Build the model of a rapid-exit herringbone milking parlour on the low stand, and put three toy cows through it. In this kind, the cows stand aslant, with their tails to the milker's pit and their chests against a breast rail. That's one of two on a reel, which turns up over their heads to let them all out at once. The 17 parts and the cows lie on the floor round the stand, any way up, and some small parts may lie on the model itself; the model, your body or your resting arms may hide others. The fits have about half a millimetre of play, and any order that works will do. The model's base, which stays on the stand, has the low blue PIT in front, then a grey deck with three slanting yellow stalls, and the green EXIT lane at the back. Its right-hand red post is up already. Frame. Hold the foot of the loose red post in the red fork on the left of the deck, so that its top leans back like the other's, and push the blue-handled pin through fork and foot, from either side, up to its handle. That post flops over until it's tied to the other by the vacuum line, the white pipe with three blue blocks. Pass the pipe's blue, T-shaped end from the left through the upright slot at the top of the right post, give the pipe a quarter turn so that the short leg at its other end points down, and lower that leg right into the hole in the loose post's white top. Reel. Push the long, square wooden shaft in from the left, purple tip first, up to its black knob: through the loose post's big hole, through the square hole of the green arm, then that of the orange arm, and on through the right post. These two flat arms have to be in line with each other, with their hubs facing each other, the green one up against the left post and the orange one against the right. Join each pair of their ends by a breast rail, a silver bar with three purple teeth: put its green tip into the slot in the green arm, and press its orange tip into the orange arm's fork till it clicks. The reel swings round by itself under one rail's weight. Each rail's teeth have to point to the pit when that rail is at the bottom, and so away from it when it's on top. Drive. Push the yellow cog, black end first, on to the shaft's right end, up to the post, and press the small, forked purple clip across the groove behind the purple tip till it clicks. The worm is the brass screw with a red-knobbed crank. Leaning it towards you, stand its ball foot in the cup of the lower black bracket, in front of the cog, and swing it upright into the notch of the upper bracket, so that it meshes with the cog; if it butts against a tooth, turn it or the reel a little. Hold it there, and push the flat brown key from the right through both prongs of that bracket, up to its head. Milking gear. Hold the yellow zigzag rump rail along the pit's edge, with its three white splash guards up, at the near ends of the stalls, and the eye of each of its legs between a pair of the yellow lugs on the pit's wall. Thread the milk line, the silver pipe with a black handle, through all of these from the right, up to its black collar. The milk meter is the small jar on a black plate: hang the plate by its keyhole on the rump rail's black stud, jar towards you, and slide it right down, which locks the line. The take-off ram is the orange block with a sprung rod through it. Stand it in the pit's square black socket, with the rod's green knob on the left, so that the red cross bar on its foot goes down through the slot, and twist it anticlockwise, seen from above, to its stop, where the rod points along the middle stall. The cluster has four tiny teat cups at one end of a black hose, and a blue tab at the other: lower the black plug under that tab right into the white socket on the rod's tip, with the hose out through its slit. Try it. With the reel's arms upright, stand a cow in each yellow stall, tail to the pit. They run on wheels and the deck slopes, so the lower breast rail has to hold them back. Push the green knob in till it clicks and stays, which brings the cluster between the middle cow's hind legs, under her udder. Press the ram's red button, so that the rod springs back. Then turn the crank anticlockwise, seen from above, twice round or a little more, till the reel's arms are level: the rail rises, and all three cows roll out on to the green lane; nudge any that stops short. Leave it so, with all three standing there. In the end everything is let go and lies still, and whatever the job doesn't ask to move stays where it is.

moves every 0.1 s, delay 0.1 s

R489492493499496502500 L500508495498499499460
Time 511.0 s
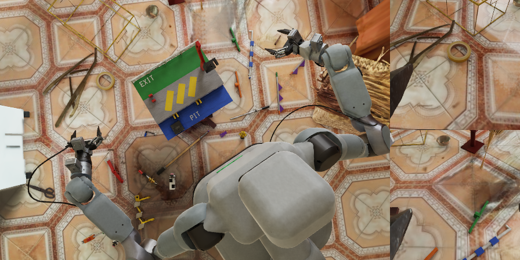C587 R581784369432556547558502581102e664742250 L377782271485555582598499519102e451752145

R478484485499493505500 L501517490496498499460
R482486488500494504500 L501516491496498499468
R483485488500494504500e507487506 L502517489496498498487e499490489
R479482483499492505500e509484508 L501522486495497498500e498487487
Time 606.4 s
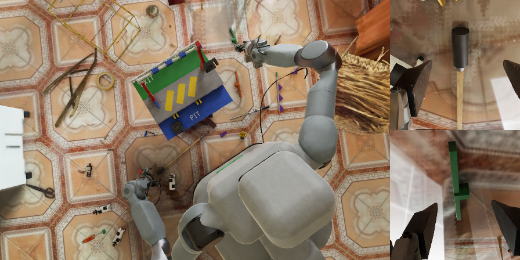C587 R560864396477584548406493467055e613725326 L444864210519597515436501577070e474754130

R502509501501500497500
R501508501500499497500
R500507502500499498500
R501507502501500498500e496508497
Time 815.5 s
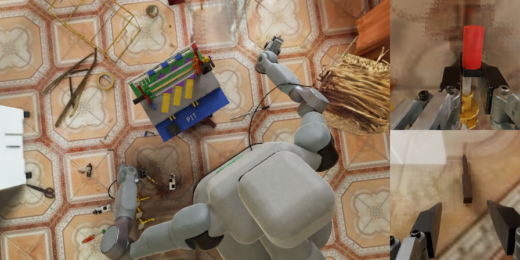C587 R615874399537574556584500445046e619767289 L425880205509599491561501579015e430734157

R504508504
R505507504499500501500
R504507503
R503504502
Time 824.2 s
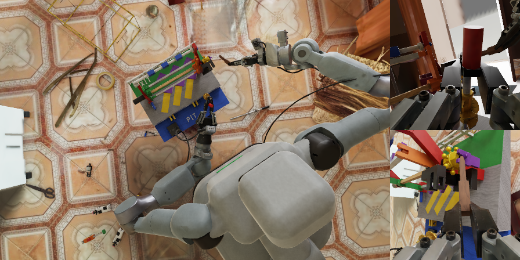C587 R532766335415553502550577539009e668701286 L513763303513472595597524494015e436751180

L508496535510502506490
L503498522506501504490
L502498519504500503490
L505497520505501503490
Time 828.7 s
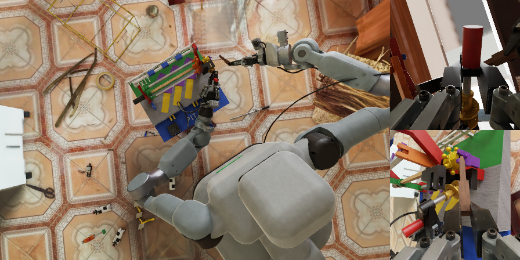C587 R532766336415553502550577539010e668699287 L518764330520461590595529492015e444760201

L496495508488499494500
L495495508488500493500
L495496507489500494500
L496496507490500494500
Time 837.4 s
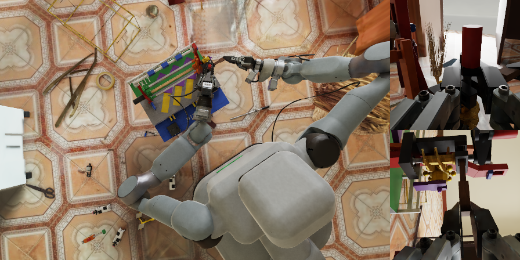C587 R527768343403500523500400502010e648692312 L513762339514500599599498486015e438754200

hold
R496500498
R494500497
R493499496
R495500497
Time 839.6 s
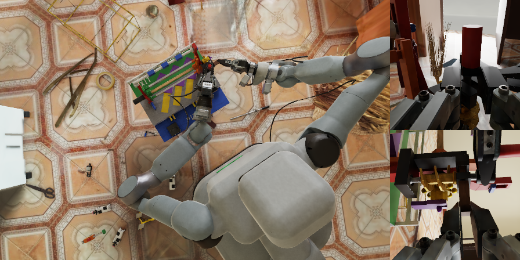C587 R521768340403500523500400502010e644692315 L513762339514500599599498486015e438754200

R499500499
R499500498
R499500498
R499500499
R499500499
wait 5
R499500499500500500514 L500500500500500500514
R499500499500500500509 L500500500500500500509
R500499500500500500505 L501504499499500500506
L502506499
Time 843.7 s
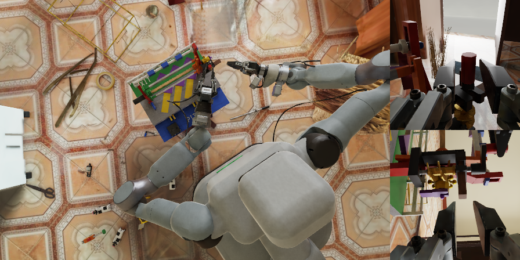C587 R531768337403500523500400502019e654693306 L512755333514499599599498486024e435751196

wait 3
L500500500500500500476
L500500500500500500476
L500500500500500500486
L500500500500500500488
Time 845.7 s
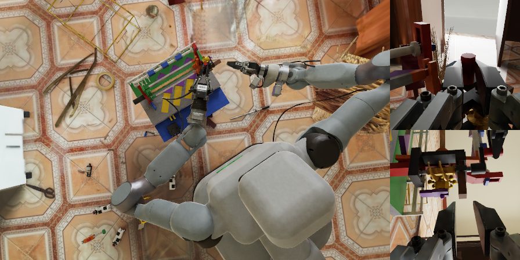C587 R531768337403500523500400502019e654693306 L508755335515499599599498485013e434749195

L496500507
L496500509
L497500509
L498500506
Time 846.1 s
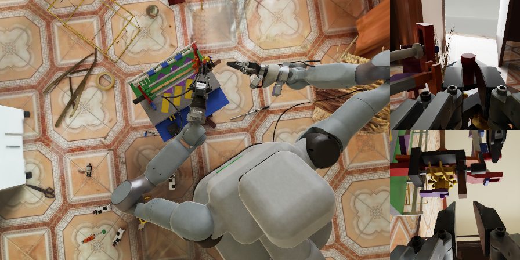C587 R531768337403500523500400502019e654693306 L507755337514499599599498486013e434749196

L498500503
hold
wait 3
L499500501501500500514
L499500500501500500512
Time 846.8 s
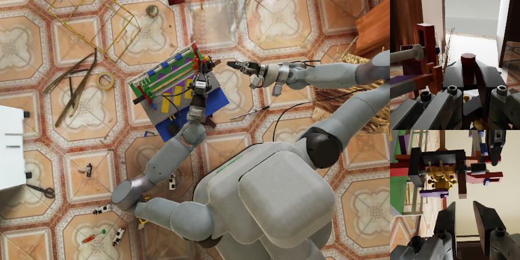C587 R531768337403500523500400502019e654693306 L506755338514499599599498486014e434749197

L500500500500500500510
hold
L502500499
hold
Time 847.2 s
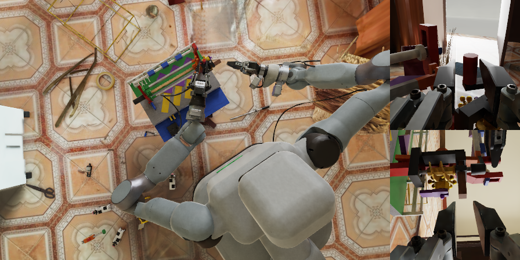C587 R531768337403500523500400502019e654693306 L506755339514499599599498486024e434749197

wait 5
L499500491
L498500483
L498501483
L500500490
L499500492
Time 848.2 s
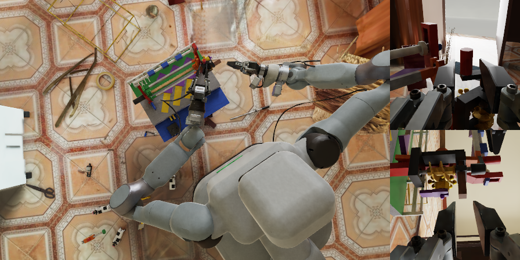C587 R531768337403500523500400502019e654693306 L506755333515499599599498485024e432748193

L498500491
L498501491
L499500492
L498501493
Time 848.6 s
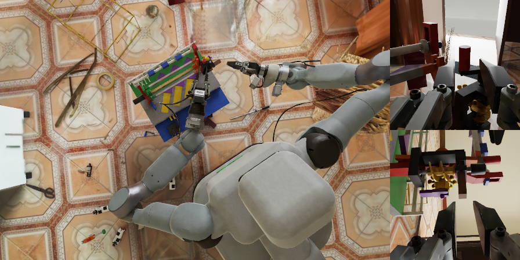C587 R531768337403500523500400502019e654693306 L505754330515498599599498485024e432747190

L498501493
L498501493
L499500496
hold
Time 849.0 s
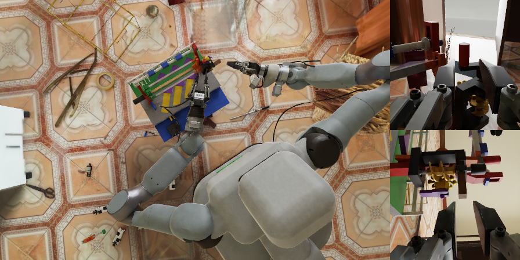C587 R531768337403500523500400502019e654693306 L505754327515498599599498485024e431746188

hold
hold
L495489486500501501476
L492478473500502501476
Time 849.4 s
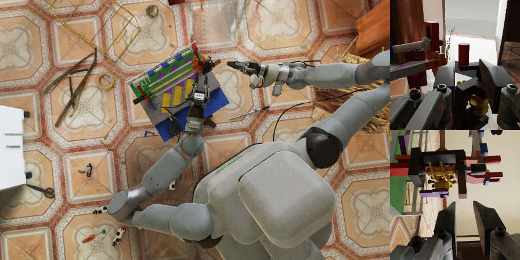C587 R531768337403500523500400502019e654693306 L505754326515499599599498485019e430745186

L487479470500502501486
L484486473
L478500479500501501500
L476511484500502501500
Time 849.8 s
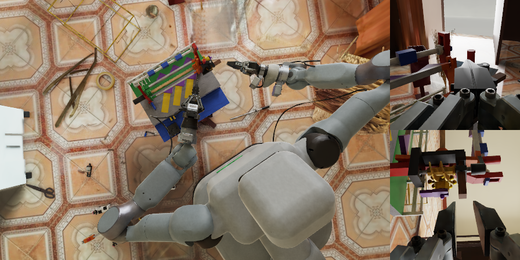C587 R531768337403500523500400502019e654693306 L499748315517499599599500483000e426735174

L473521490e501488475
L473527494e503494481
L473528497499500501500
L473529498
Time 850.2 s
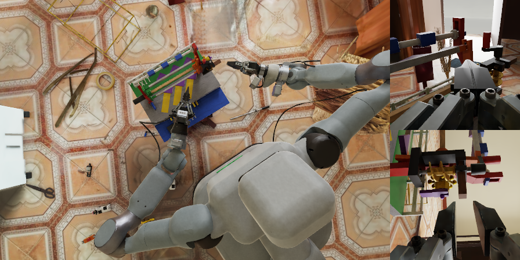C587 R531768337403500523500400502019e654693306 L489756311519499598598500481000e426730164

L472529497
L474530496499500501500
L473529494
L471528492
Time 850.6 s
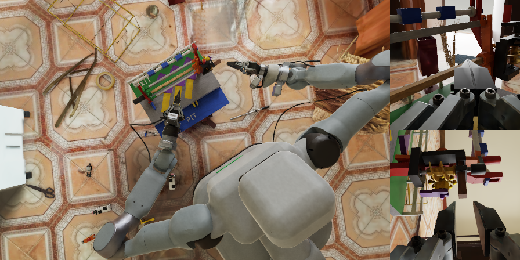C587 R531768337403500523500400502019e654693306 L480766309520499598598501480000e426728162

L471526490499500501500
L471524489
L470523487499500501500e504498488
L471522485e505499487
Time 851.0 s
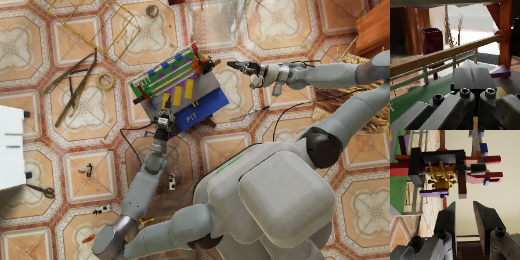C587 R531768337403500523500400502019e654693306 L469775305521499598598501479000e426726159

L469518483499500501500
L470516482
L469515481
L471515480499500501500
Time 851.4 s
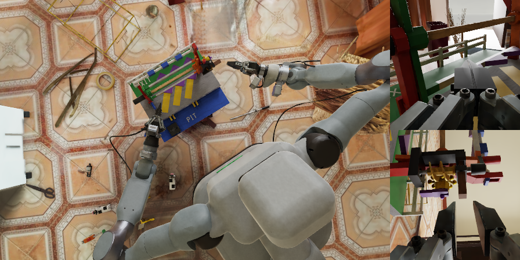C587 R531768337403500523500400502019e654693306 L458781298522500597597502478000e427724154

L471514478e505496487
L471513478499501502500e506498486
L471514480
L469515482
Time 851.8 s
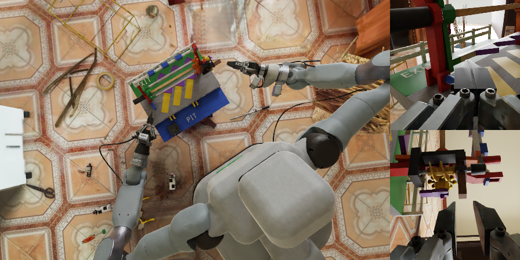C587 R531768337403500523500400502019e654693306 L448786289524501597597503476000e429722150

L472521486499501501500
L473524490498501502500
L482516496
L489515503500500501500
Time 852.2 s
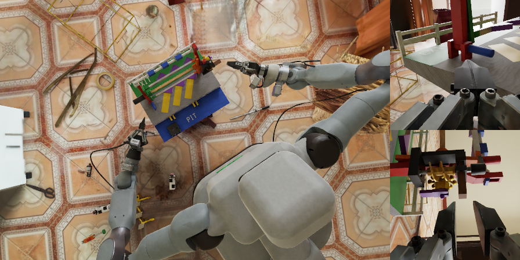C587 R531768337403500523500400502019e654693306 L438794284526503597597504474000e430726149

L494516508e509524504
L493516508499501501500e510524503
L492513505
L494508506
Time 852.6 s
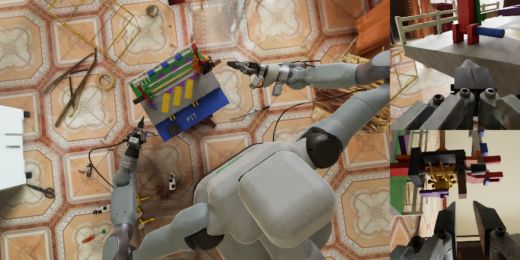C587 R531768337403500523500400502019e654693306 L437800286528503596596504472000e433732151

L498508506
L500506507e509515501
L499506506e511517499
L498505505
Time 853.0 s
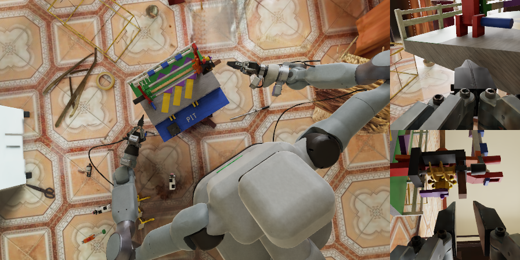C587 R531768337403500523500400502019e654693306 L436803288528504596596505472000e435738152

L498505505500500501500
L500505504
L499502503e507509499
Le506507498
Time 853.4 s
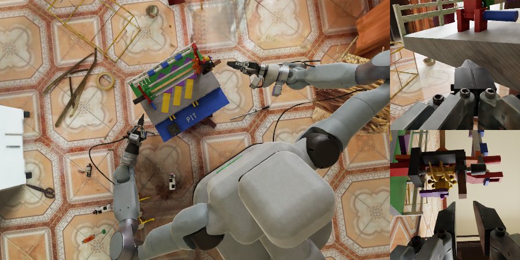C587 R531768337403500523500400502019e654693306 L436805290528504596596506472000e437741152

L498500501
hold
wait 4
L503499503
L507499505
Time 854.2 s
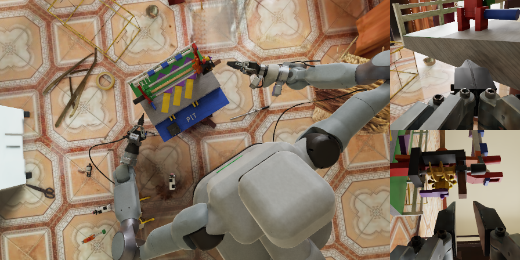C587 R531768337403500523500400502019e654693306 L436805290528504596596506472000e438743152

L509498505
L508499504e509509496
L507501503e511511495
L507499503
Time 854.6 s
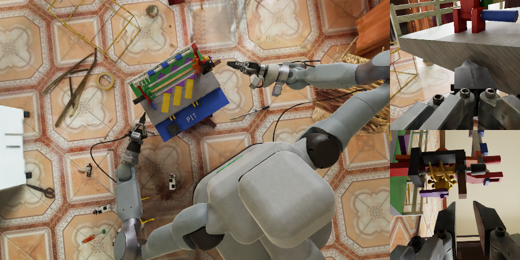C587 R531768337403500523500400502019e654693306 L437805292527504596596506472000e440744152

L509499503
L512499504
L514498505e511511497
L516498505e513513497
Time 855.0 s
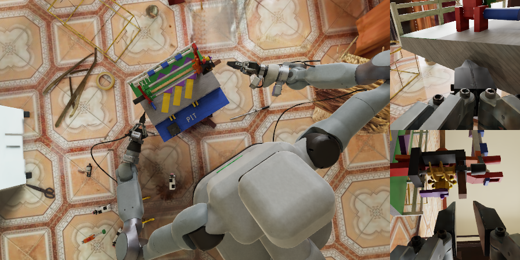C587 R531768337403500523500400502019e654693306 L437806292526505596596506474000e441746151

L518497505501502498500
L520497505501503498500
L520496505501504499500
L520496505501504499500
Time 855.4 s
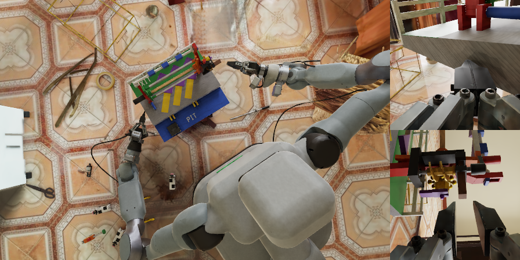C587 R531768337403500523500400502019e654693306 L437806293525506597597506475000e444748150

L520496504501504499500e506507500
L520496504501503499500e506507500
L520496504502503498500
L520496504502504499500
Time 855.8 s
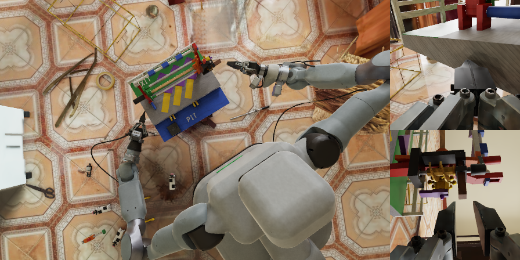C587 R531768337403500523500400502019e654693306 L437806293524506597597506475000e445749150

L520496504502504499500
L520496503501504499500
L520496503501504499500
L520496503501504499500
L520496503501504499500
L520496503501504499500
L520496503502504499500
L522496504502504499500
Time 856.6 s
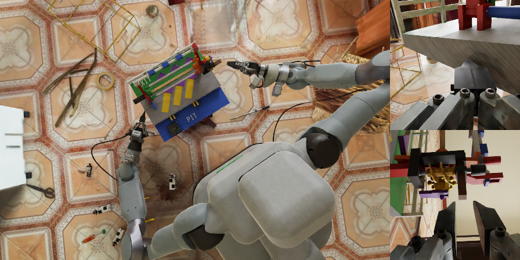C587 R531768337403500523500400502019e654693306 L437806293524506597597506475000e445749150

L525496505501504499500
L527496506501504499500
L529496506502505499500e511511500
L530496506502505498500e513513500
L531496506502505498500
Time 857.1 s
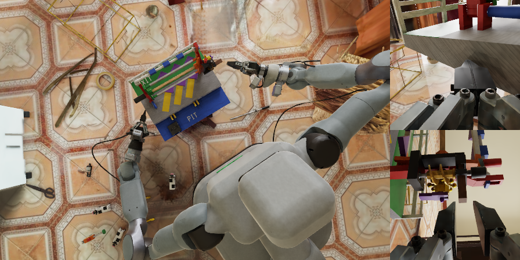C587 R531768337403500523500400502019e654693306 L438806294524506597597506476000e447751149

L528496504501505499500
L527496503501505499500
L526496502502505499500
L525496502502505499500
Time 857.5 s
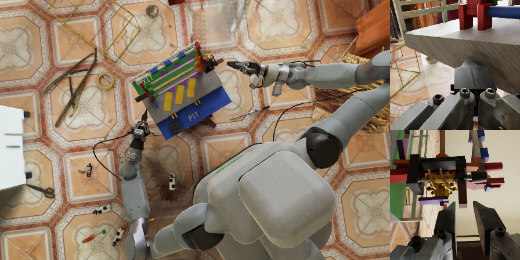C587 R531768337403500523500400502019e654693306 L439806295524506597597506476000e448752149

L525496502502505499500
L525496502501505499500
L524496502501505499500
L524496502501505499500
L524496502502505499500
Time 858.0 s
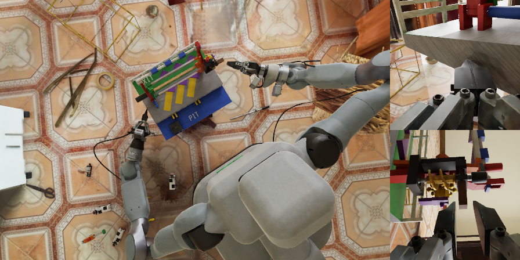C587 R531768337403500523500400502019e655693305 L439806295524506597597506476000e448752149

L524496502502505499500
L524496502502505499500
L524496502501505499500
L524496502501505499500
L524496502501505499500
L524496502502505499500
L500500500500500500500
hold
L502500500
L502500500
L502500500
L502500500
L502500500
L502500500
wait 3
R512500497 L499499495
R524500495 L497499489
R531504492 L494499486
R532506489 L489500487e505499492
R526507491 L489499491e507502493
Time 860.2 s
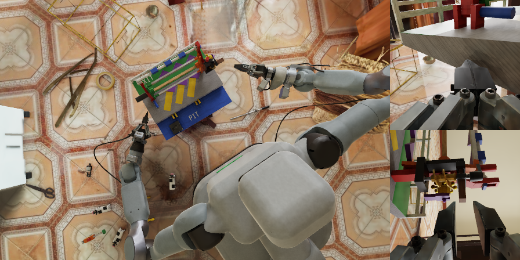C587 R541768333402500522500400502019e663695294 L440806291525506597597505474000e448750147

R526507492 L487500486
R529508489 L486499478
R527508492 L486501479
R524507492 L486500481e507498489
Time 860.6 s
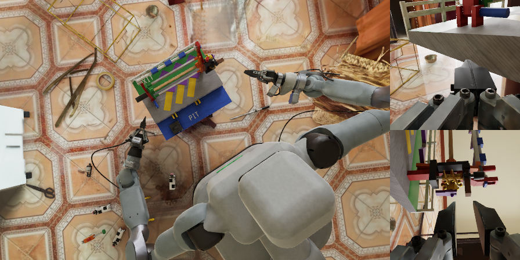C587 R552771328403500522500400502019e670698282 L437805285525505597597505475000e450749143

R524505491 L487499481e510501489
R523507492e507502479 L486500483
R518505495 L488500487
R509503499 L489500488
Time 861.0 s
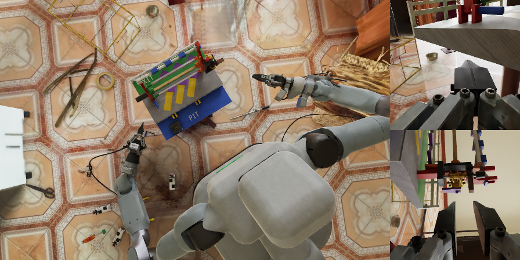C587 R560773325403500522500400502019e673699274 L435805278525505597597505475000e452748140

R503501500 L488500488e509503494
L490500489e512506494
L489500491
L490500492
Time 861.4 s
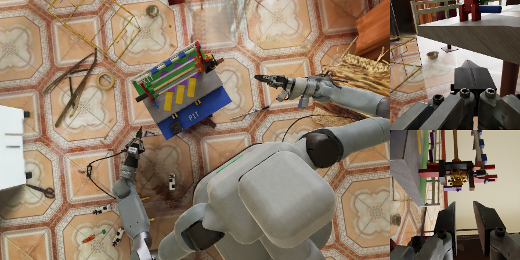C587 R562774324403500523500400502019e674699272 L433804274525506597597505474000e455749138

L491500492
L491500492e510506497
L491500493e513509498
L491499497
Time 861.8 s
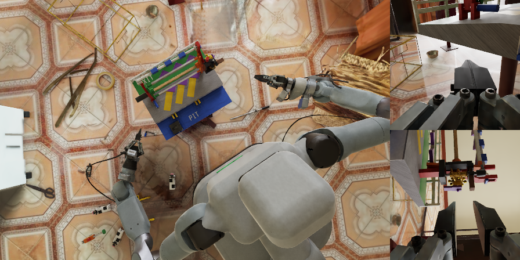C587 R562774324403500523500400502019e674699272 L433805272526506596596506474000e457749137

L492500499
L494500499
L495500499
L495500499
L496501500
